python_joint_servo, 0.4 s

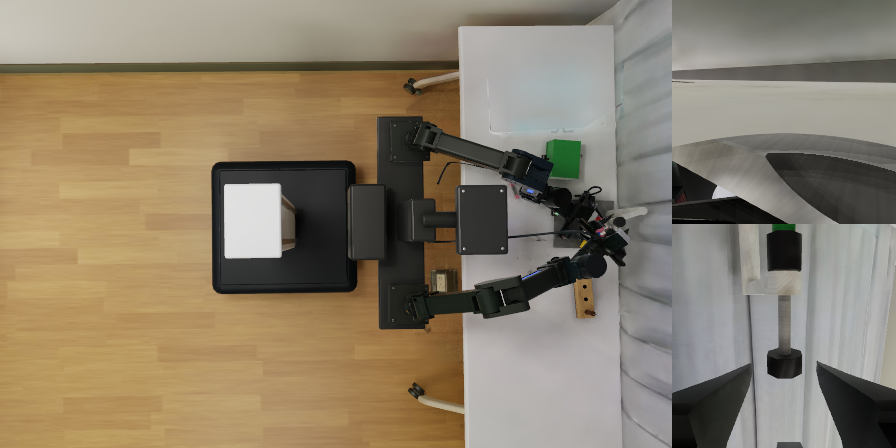R joints 16 120 76 33 -27 -3, 542 -2 290, 71 68 -17, -69 72 0, 55. L joints -22 161 85 67 11 1, 573 -6 50, 84 -52 -14, 53 85 0, 84. Camera -266 -50 1983, 2 2 -100, 100 1 2
right.servo_j([0.279, 2.095, 1.330, 0.577, -0.479, -0.057])
right.gripper.move(0.055)
left.servo_j([-0.391, 2.818, 1.490, 1.177, 0.189, 0.017])
left.gripper.move(0.084)

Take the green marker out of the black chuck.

right.servo_j([0.279, 2.100, 1.330, 0.582, -0.479, -0.057])
right.gripper.move(0.056)
left.servo_j([-0.387, 2.817, 1.490, 1.191, 0.201, 0.018])
